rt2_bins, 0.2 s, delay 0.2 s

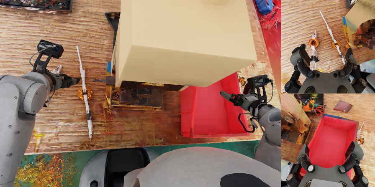R 348 -352 251, 78 19 -60, 24 -97 0, 121. L 408 328 202, 53 -21 -82, -29 -95 6, 115. Camera 151 196 880, 26 -22 -94, -6 -97 22

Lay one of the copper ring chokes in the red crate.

0 128 128 128 128 128 128 0 125 125 117 130 133 128 11
